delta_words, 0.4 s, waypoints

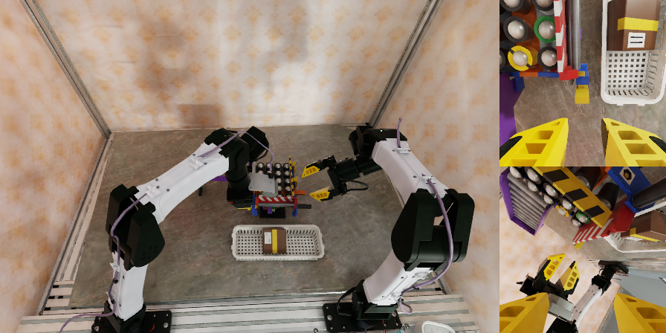R 180 614 428, -82 58 -3, 41 55 -73, 50. L -1 658 409, 17 98 6, -1 6 -100, 27. Camera 833, 1 78 62, 100 -2 0

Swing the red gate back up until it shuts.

done
